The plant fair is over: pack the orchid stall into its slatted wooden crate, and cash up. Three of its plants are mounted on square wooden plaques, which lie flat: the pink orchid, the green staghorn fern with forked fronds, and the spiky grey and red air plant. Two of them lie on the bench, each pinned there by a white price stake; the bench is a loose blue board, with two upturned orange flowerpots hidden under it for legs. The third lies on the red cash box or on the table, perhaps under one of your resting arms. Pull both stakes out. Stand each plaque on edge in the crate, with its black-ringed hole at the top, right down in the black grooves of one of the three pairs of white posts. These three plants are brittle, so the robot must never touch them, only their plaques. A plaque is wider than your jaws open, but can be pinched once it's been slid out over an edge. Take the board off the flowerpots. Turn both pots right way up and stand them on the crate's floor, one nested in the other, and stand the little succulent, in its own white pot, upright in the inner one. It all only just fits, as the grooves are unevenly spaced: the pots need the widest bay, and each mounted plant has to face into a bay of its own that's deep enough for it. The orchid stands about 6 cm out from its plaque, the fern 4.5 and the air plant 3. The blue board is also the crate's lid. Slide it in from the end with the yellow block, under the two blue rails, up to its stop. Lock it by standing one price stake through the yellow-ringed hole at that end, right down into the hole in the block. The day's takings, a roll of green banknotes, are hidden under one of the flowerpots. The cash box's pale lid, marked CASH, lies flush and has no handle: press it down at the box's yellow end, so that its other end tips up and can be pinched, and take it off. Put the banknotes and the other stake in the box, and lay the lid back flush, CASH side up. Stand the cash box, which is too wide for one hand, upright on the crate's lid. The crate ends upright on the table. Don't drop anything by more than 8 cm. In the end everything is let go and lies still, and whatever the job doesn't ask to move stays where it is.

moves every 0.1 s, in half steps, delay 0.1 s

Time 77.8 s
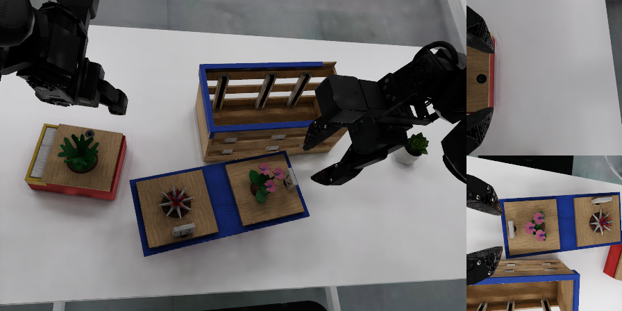C563 R554641319472596499480495598047e642582285 L461660348503596528600499492075e450589261

R490524503497490488500 L500526502e492480505
R494528498496496494500 L494524496
R494522498 L496520496
R498514500 L496510500
R498506498 L494504500e498490502
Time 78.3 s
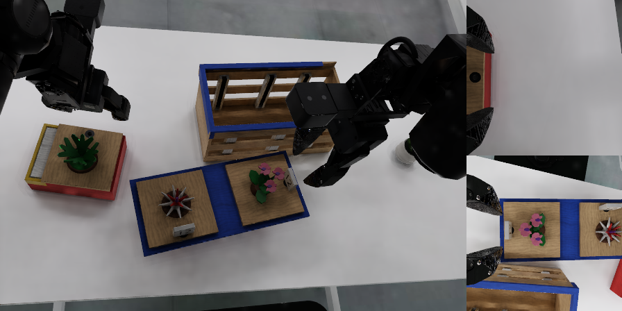C563 R552646319479598494473500596047e636579289 L462665348503596526600499492075e450586262

L494502500e498490504
hold
hold
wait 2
L498518498498500500500
L496536498
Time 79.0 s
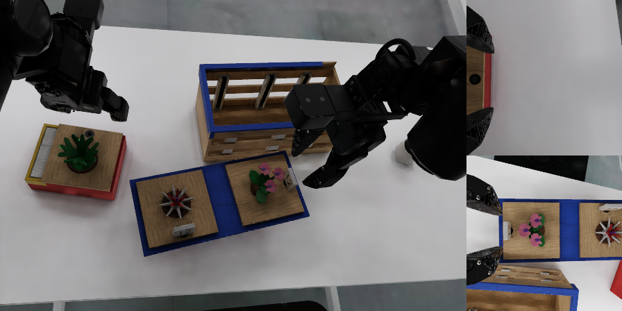C563 R552646319479598494473500596047e635580289 L461666348503596526600499492075e449586262

L494536498
L500526496
L501514492e492492497
L499506488e485488493
L491502483
